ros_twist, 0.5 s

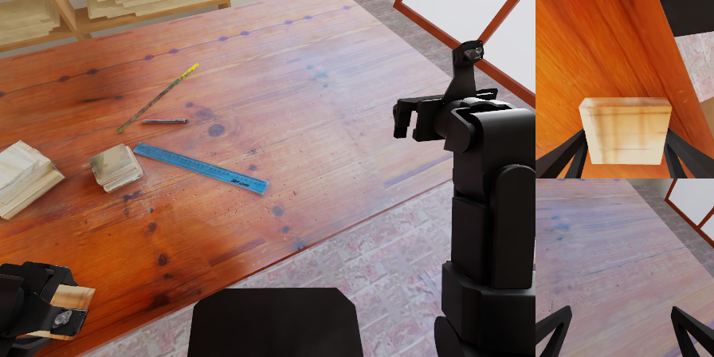R 552 -274 109, 84 -10 -54, -1 -99 16, 99. L 223 348 16, 1 0 -100, -99 13 -1, 69. Base. Camera 216 25 433, 49 0 -87, -1 -100 0

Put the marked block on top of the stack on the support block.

right_twist: {linear: {x: 0.000, y: 0.000, z: 0.000}, angular: {x: 0.00, y: 0.00, z: 0.00}}
right_gripper: {position: 0.099}
left_twist: {linear: {x: -0.012, y: 0.000, z: 0.033}, angular: {x: 0.00, y: 0.11, z: -0.03}}
left_gripper: {position: 0.054}
cmd_vel: {linear: {x: 0.000, y: 0.000}, angular: {z: 0.000}}
